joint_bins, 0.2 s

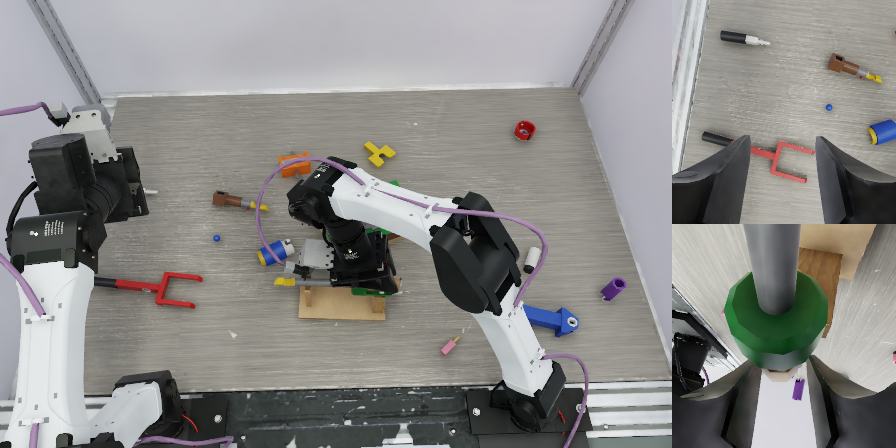R joints 51 126 106 -91 0 -37, 214 -79 88, -23 -28 -93, 97 -6 -22, 33. L joints 6 57 68 -46 -1 0, 287 338 277, 81 10 -58, 12 -99 -1, 47. Camera -182 16 959, 51 -1 -86, -3 -100 -1

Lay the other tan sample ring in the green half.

128 127 131 125 128 127 0 128 128 128 128 128 128 137
